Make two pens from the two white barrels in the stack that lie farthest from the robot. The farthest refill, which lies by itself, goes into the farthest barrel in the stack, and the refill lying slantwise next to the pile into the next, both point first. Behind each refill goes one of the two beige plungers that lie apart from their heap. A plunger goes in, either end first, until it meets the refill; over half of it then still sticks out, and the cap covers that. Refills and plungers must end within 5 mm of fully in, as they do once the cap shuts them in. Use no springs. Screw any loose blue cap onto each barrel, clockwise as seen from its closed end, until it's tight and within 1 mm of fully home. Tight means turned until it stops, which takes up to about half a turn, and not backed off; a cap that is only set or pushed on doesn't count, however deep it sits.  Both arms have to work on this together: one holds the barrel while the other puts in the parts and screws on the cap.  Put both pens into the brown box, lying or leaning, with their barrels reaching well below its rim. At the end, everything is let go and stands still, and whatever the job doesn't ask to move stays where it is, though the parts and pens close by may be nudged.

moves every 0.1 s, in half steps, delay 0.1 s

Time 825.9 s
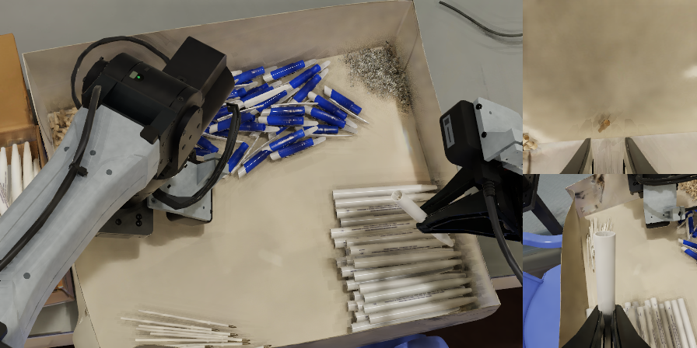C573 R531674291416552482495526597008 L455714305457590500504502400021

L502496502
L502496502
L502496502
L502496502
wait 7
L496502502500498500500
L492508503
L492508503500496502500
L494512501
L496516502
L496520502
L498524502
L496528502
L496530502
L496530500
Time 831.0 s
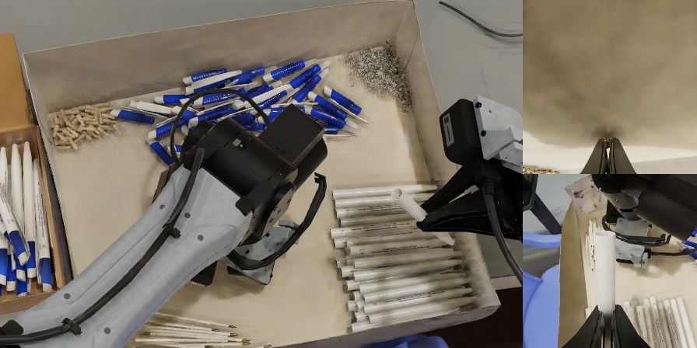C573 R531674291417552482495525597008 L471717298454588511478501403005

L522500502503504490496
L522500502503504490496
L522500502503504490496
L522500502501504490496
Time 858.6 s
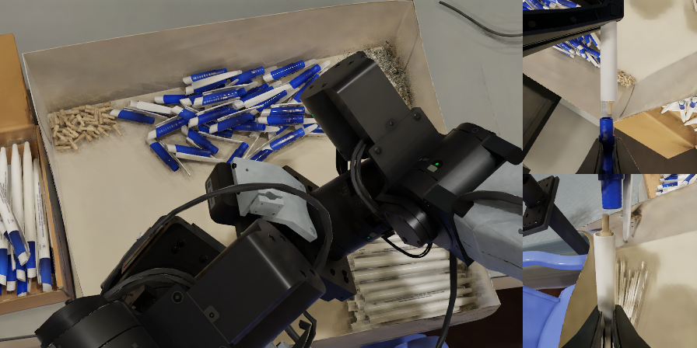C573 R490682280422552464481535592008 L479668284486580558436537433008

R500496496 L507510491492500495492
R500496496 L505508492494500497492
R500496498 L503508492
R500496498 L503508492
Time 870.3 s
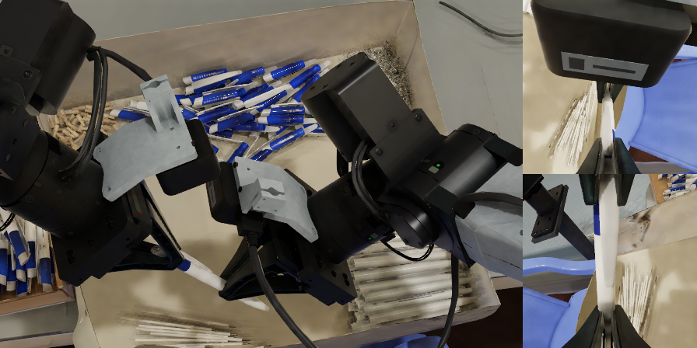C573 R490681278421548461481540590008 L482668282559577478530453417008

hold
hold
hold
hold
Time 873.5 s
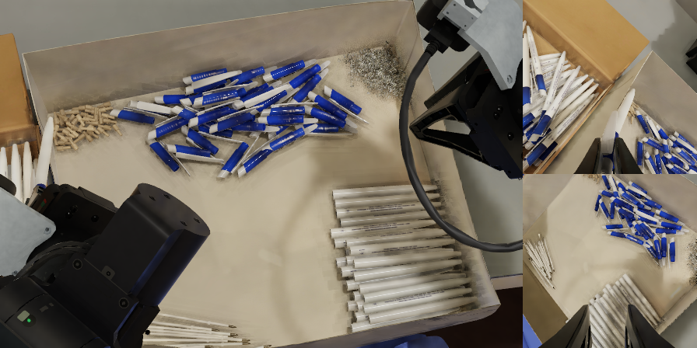C573 R530662309437577512550528582025 L452676296460563567560463571010

L483502488493502511491
L481502490495502514491
L481502490495500514491
L481502490495500514491
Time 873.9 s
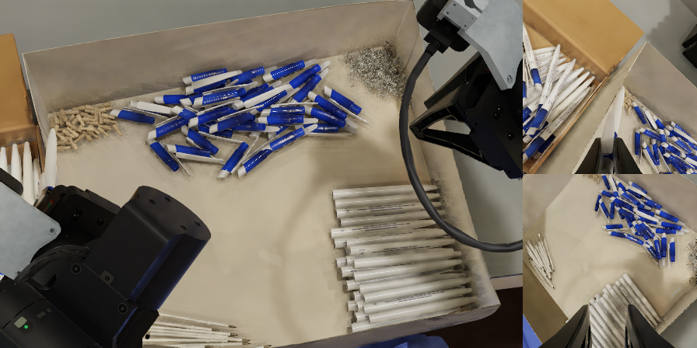C573 R530662309437577512550528582025 L453676296462564567561463570009

L481502490495500514491
L481502490495500514492
L481500490497500512492
L483500492497498510491
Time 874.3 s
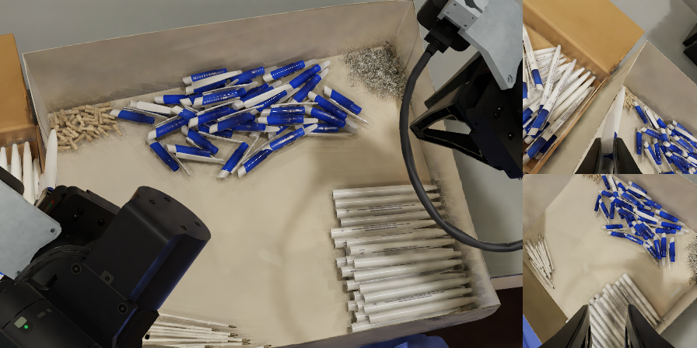C573 R530662309437577512551528581025 L453676296462564567562464570009

L483500492497498510492
L485500494499498508492
L485500494499498508492
L494498495499496508492
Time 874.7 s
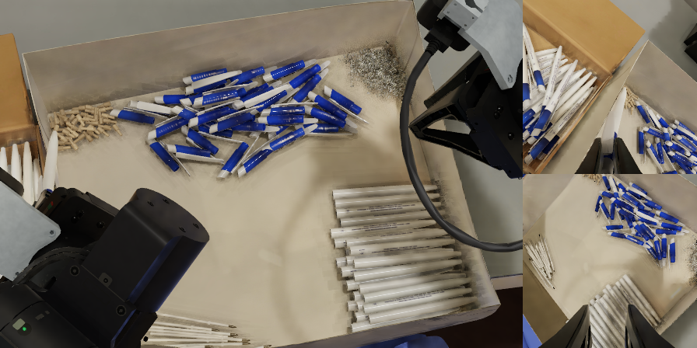C573 R530662309437577512550528582025 L453676295462564567563465569009

L504496500499496508492
L516486504499496506492
L527478509500496504492
L529462513
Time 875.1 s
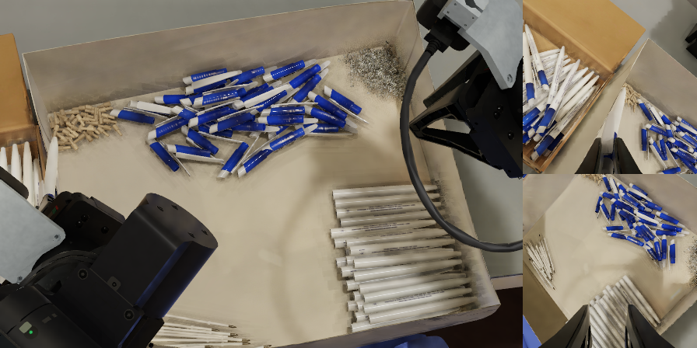C573 R530662309437576512550528582025 L453675294461564566565469570009

L531448515504496498492
L525436515507496495492
L518432516509496493492
L517446514507498491492
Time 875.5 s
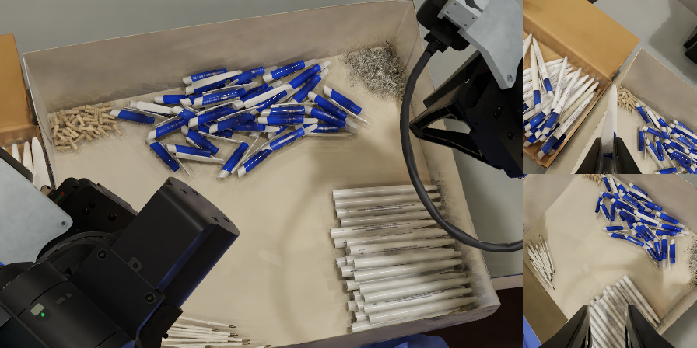C573 R530662309437576512550528582025 L454667294456563564565474571009

L522460516507500487492
L528478519508500483492
L534486524510500481492
L537490526512500477492
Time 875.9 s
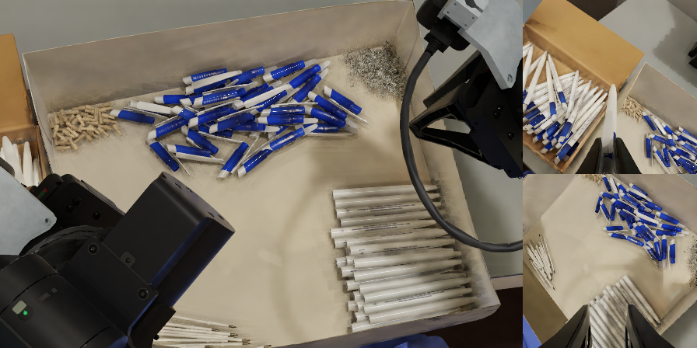C573 R530662309437576512550528582025 L452662292452562562566479572009

L539490528513500475492
L541492530513500475492
L541490530515500475492
L539496528512502477492
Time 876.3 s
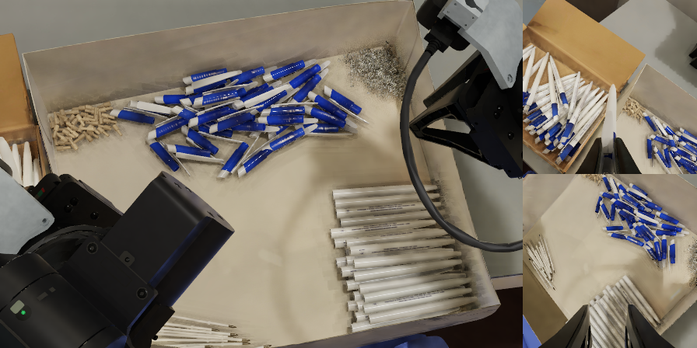C573 R530662309437576512550528582025 L452661293452562562566478572009

L532504521508502481492
L526506517506502485492
L519502512505502488492
L511498507503500492492
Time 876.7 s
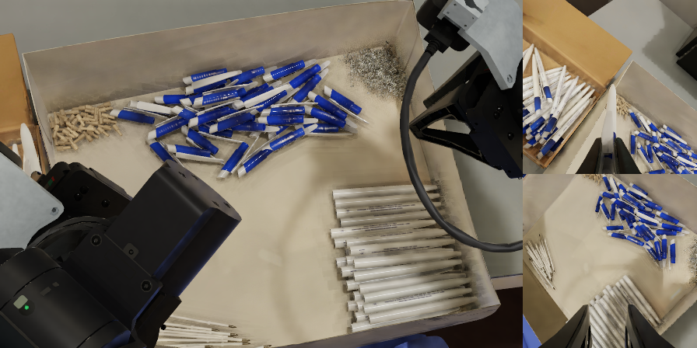C573 R530662309437576512550528582025 L455661295457563564564471571009

L506496503
hold
hold
hold
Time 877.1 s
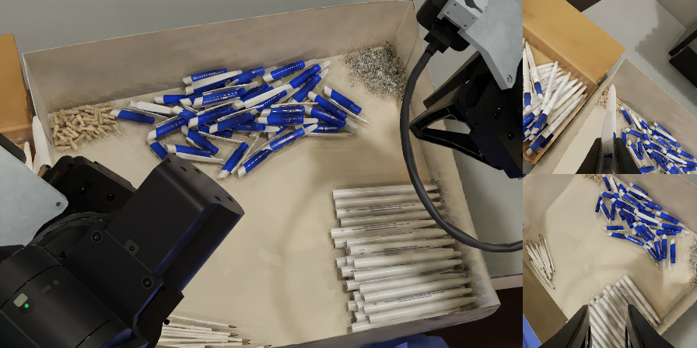C573 R530662309437576512550528582025 L456660296459564565563468571009

hold
hold
hold
hold
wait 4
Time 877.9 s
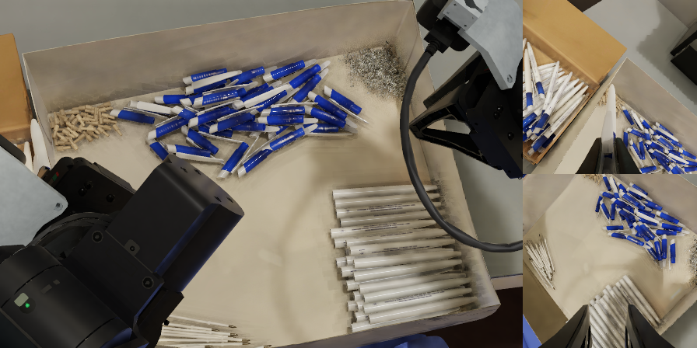C573 R530662309437576512550528582025 L456661296459564565563469571008

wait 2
R487506489500494504506 L506502499494506495492
R472512477497486508506 L513504495489510489492
R450520459496474516500 L523506488476518477492
R431520449500464522500 L532506485467524468492
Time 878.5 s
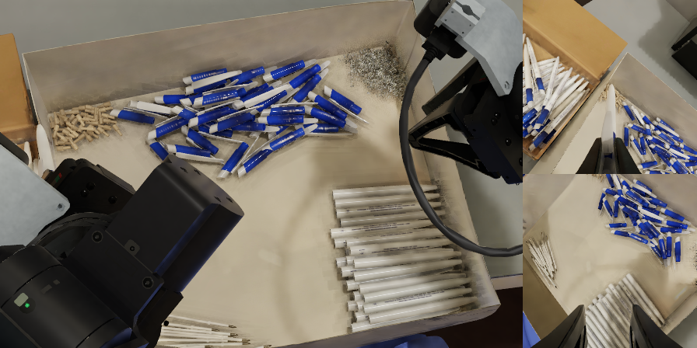C573 R529664307435576509548531582030 L457662295461567564564469571008

R420522439499456526500 L536504480458528459492
R418518439501454530500 L541508472454534457492
R416518441501454532500 L546512467450536455492
R416524441499454532500 L550516463448540454492
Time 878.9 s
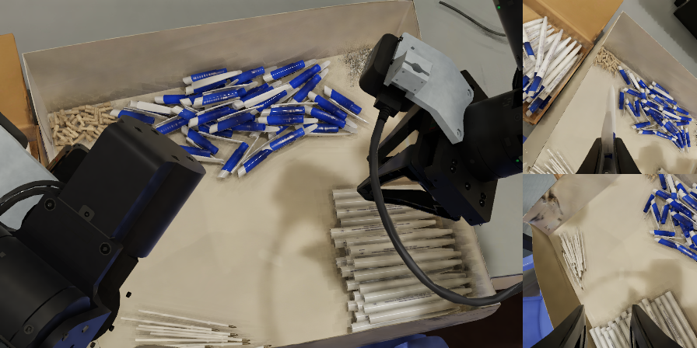C573 R517669296426567492523537590030 L462662293485585551565470569008

R416528441499454530500 L554514463447540452492
R417532443497454530500 L556518462447542452492
R427528448497460528500 L559520460447542450492
R434524455497464526500 L557516456447542450492
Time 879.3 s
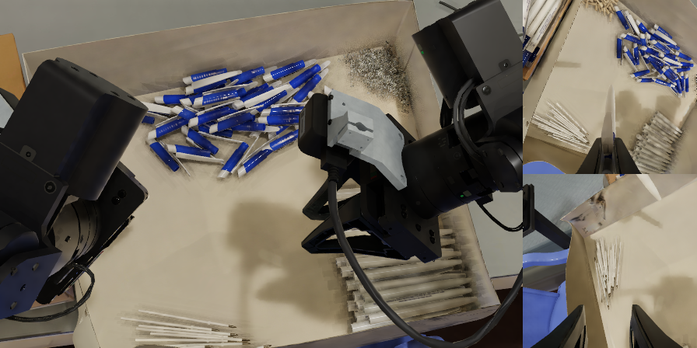C573 R506673288422558476501540592030 L467664291508594533568471567008

R449516465498472522500 L559510456449542448492
R457512471498476518500 L559504456449540448492
R472510481497484512500 L555502455453538451492
R483508488495490508500 L551500457457534453492
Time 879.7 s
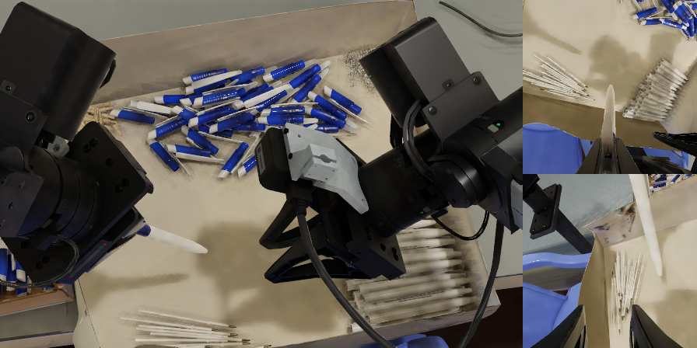C573 R499675283421550465485539591030 L474667288532595506572472563008

R491508493496494504500 L545504458468528460492
R493508493496496502500 L542508462475520469492
R493510493496496500500 L531502471484514478492
R495510493494496499500 L520504478488510485492
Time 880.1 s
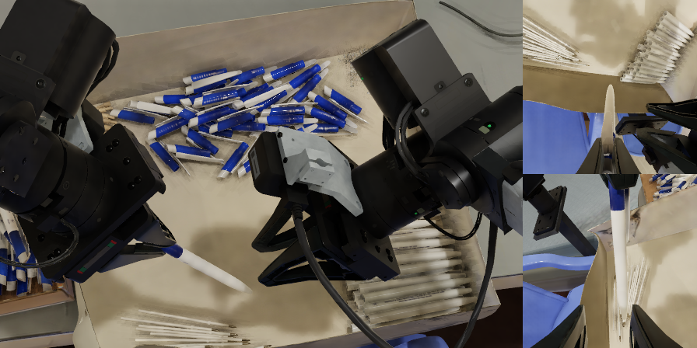C573 R498675283420549464482538591030 L480668284546588489574469559008

R495510493494496499500 L514506483491506489492
R496506496 L512506485493506491492
R498500496 L510506485493504493492
R498496498 L509502487495504493492
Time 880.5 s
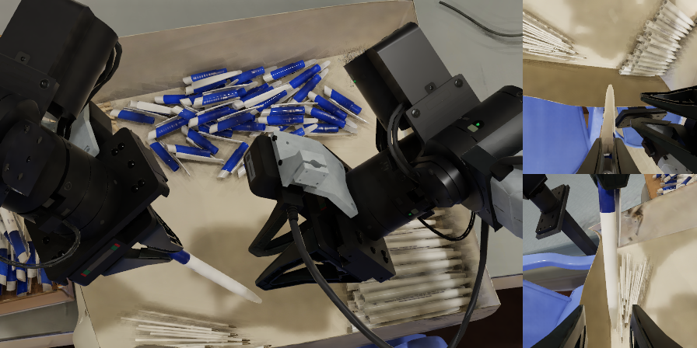C573 R497677282421548462481540590030 L481668283548587486575468558008

L507502491495504493492
L505500494
L504500496
hold
